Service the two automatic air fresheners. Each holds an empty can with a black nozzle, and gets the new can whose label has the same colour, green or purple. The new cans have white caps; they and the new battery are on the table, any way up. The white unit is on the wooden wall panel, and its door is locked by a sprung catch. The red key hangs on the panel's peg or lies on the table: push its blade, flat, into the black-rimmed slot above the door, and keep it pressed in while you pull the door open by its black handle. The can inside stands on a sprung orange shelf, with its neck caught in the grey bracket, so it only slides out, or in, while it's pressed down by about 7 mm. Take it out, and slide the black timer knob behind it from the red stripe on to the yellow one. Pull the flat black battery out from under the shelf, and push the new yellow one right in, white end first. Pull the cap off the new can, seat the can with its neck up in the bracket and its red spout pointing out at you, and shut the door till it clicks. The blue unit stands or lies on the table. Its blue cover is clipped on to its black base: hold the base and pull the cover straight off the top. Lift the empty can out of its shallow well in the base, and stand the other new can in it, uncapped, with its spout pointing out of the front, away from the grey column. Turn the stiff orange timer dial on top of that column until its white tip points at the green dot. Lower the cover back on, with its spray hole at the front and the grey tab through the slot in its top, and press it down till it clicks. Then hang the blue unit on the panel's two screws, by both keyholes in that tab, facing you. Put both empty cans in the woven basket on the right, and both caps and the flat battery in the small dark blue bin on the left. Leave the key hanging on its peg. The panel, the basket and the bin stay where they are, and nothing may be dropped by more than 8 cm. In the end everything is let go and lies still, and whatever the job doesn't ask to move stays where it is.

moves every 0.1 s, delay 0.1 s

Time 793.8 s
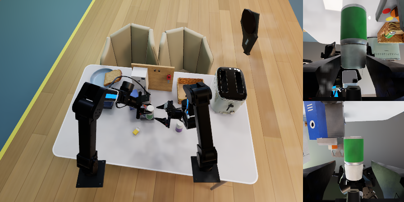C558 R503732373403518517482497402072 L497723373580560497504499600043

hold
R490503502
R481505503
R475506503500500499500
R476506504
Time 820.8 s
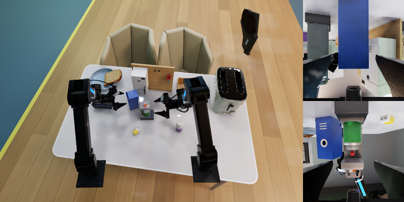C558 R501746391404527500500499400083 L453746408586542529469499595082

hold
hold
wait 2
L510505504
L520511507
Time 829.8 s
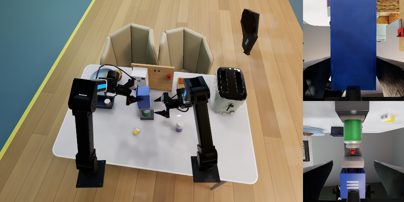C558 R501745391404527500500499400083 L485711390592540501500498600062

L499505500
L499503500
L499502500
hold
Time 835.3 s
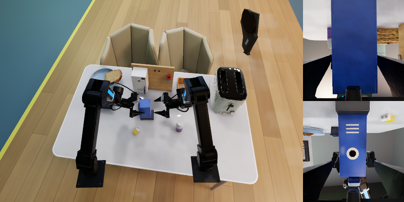C558 R501745391404527500500499400083 L485745390591542502499497600083

L500495500
L491493499
L484490499
L481490499
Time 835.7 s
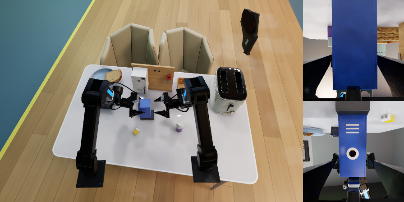C558 R501745391404527500500499400083 L483743390591541502499499600083

L489494499
L492495499
L493494499
L492493499
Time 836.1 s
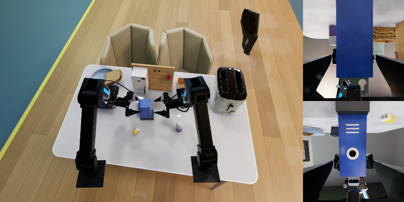C558 R501745391404527500500499400083 L478741390591542502499499600083

L492494500
L493495500
L493495500
L492494500
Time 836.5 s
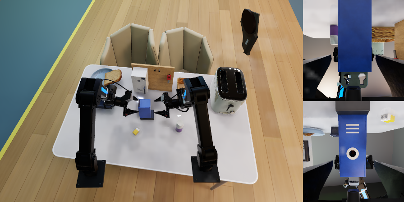C558 R501745391404527500500499400083 L475740390591542502499499600083

L495495500
L498497500
L500497500
L500497501
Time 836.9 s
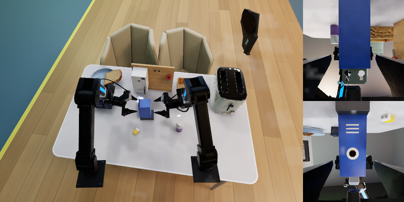C558 R501745391404527500500499400083 L474739390591542502499499600083

L500498501
L500498500
hold
hold
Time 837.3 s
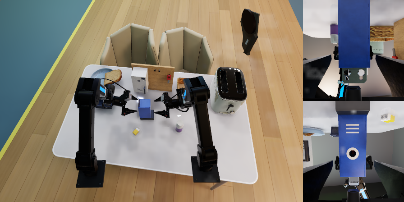C558 R501745391404527500500499400083 L474738390591541502499498600083

hold
R488503500
R477507500
R469511499
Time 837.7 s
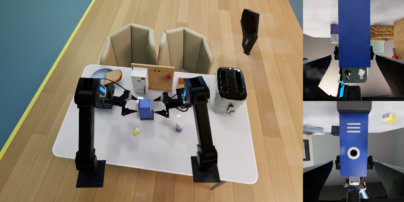C558 R498746391404526500500501400083 L474738390591541501499498600083

R469511500
R480507502
R491505503
R498504503499501500460
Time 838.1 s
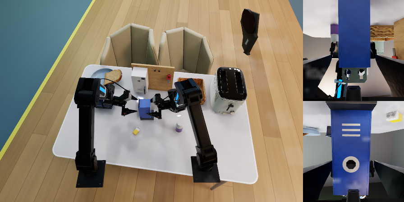C558 R489748391404526499501500400083 L474738390591541501499498600083

R500504501499501500460
R500503500499501500460
R500503499499501499460
R500503499499500499460
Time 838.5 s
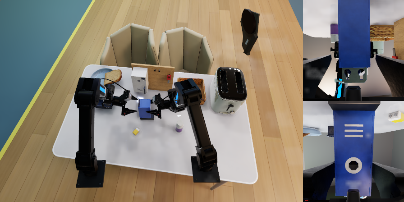C558 R489748391403526500500500400062 L474738390591541502499498600083

R500503499499500499460
R501492500499502499490
R502481500499503499490
R503479504498508500490
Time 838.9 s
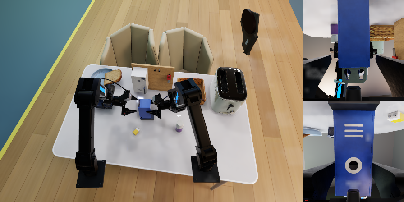C558 R489748391404529502497498400062 L474738390591541501499498600083

R503477508500512502490
R503476512502515503490
R503475514504517503490
R503476515504518502490
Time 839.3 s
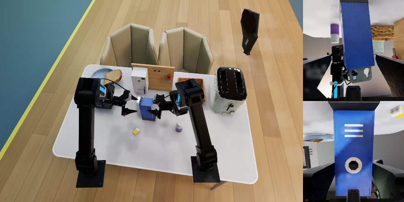C558 R493746393408533521475492403062 L474738390591541501499498600083

R502476515505518502490
R502475516505518503490
R503474517506519503490
R503473517506520502490
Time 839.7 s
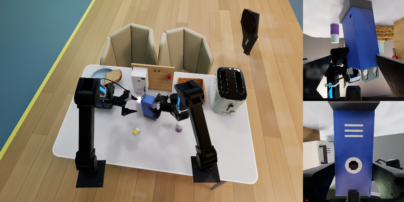C558 R496745395416537540454491412062 L474738390591541501499498600083

R503472518506520502490
R503471518506519503490
R503471519507520503490
R503471520507521503490
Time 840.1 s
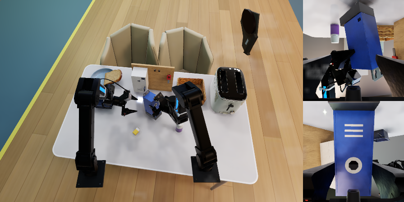C558 R499743398434543562429492430062 L474738390591541501499498600083

R503469520507521503490
R504469521507521503490
R504471521507521502490
R504472520506521502490
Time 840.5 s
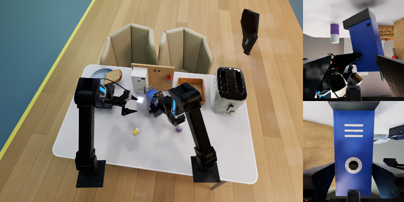C558 R502741401454545576414496450062 L474738390591541501499498600083

R503471522506522503490
R503470524507523503490
R503470524507523503490
R503471525506523503490
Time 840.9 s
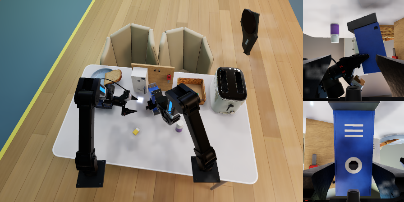C558 R504739405476548585404499474062 L474738390591541501499498600083

R502472526506524503490
R500473528506524503490
R499474529506524503490
R500479528506520502490
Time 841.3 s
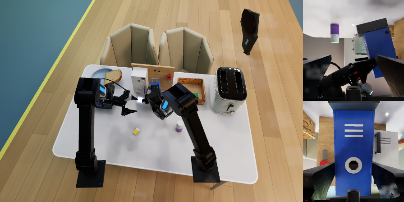C558 R503735413500548588400501499062 L474738390591541501499498600083

R503482525505515502490
R504483521505512502490
R503482519506508502490
R503481518507506502490
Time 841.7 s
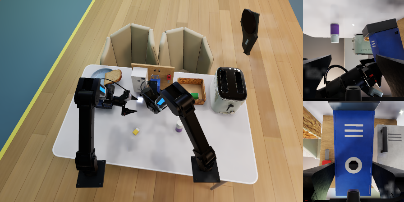C558 R503735418510549586400503510062 L474738390591541501499498600083

R504481518508505502490
R502480518508504502490
R501480518508504503490
R501479518508503503490
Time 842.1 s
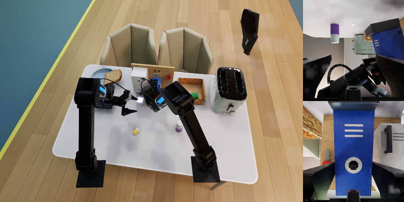C558 R504736421511549586401503511062 L474738390591541501499498600083

R500480515507503503490
R499480512507503502490
R498480510507502502490
R499480510507502503490
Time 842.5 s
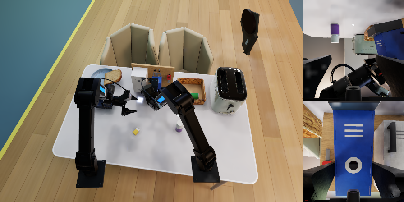C558 R505736422512549586401503512062 L474738390591541501499498600083

R499480510507502503490
R498480510507502503490
R498482508507502502490
R500486506505502502490
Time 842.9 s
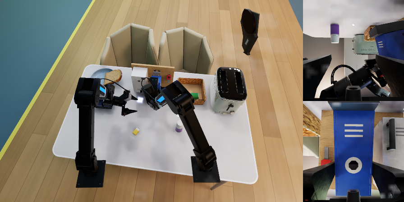C558 R504733424511546588401501512062 L474738390591541501499498600083

R502491504503502501490
R500495502
R500498501
hold
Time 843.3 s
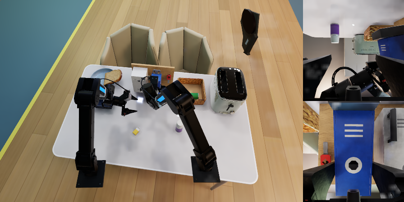C558 R504732424512544589401500514062 L474738390591541501499498600083

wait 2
R500501504
R501503507499500500490
R501505508
R502511505497499499490
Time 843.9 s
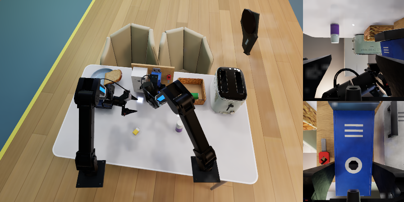C558 R504729427513542590401498515062 L474738390591541501499498600083

R501514501496498499490
R501514501497498500490
R501513502
R501513502
